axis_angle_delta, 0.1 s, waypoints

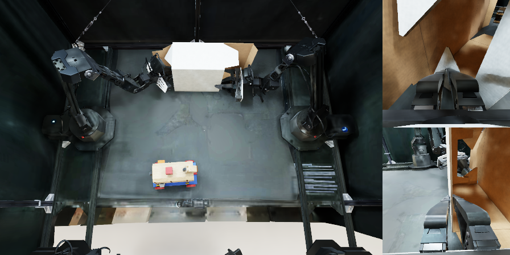R 185 -88 69, 1 100 4, 100 -1 -1, 3. L 265 104 49, 54 -76 -35, -81 -58 -1, 0. Camera -315 26 1022, 30 0 -95, 0 -100 0

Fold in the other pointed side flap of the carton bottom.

right position: -1.0 -0.2 -1.1; rotation: -0.69 0.48 0.54 2.2; gripper: 0.0
left position: -2.6 2.8 0.8; rotation: -0.50 -0.45 -0.74 1.1
